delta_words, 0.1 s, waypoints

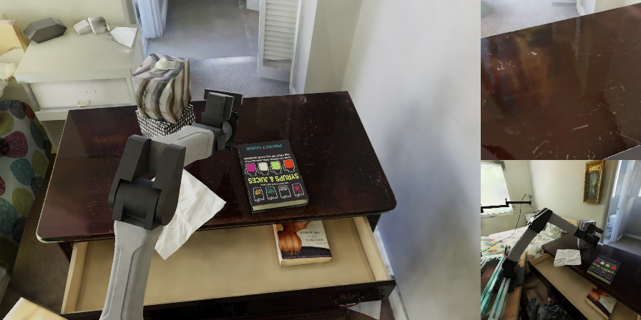R -43 789 780, 13 59 79, 98 3 -19, 8. Camera 860, 0 74 67, 100 0 0

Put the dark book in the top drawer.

R down 42 near 4 tipnear 4 cw 1 tipright 1 open 1
